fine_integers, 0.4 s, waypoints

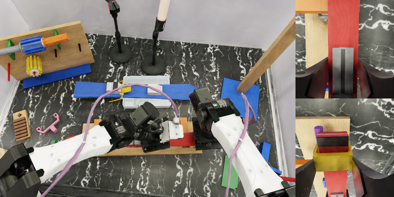R 275 -212 123, 4 -26 -97, -99 -13 0, 56. L 258 -77 106, 9 -70 -71, -99 -13 -1, 44. Camera 57 -41 893, 41 3 -91, 10 -100 1
27526,-21244,12310,22206,-19525,2930,5578,25754,-7674,10580,18893,-16716,7816,4392

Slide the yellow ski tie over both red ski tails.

27325,-20131,12212,22121,-19557,2939,1502,24874,-6140,8180,19549,-16884,6658,0
